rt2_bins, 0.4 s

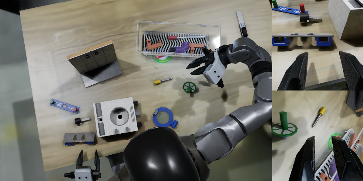R 205 -239 90, 18 74 -65, 81 27 53, 21. L 122 183 26, 83 -39 -39, -43 -90 0, 42. Camera 100 19 931, 15 -8 -99, -46 -89 0

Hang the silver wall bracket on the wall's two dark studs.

0 128 128 128 128 128 128 188 136 123 124 128 126 128 125
